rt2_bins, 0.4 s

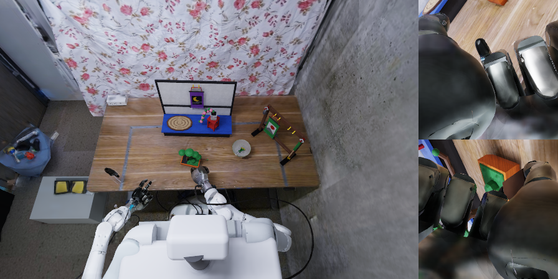R 406 17 56, 46 -3 -89, -78 -49 -39, 29, tips 1 -153 238, 1 -193 241, 9 -149 145, 31 -152 139, 49 -153 126. L 327 304 135, 86 -50 14, 2 -24 -97, 39, tips -35 148 227, -35 199 225, -17 159 128, 3 162 122, 21 171 111. Camera -80 -21 1379, 48 -2 -88, -2 -100 1

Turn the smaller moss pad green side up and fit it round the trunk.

0 125 201 131 177 127 126 213 128 128 128 128 128 128 128 128 128 128 128 128 128 128 128 138 91 91 79 181 135 147 128 128 128 128 128 128 128 128 128 128 128 128 128 128 128
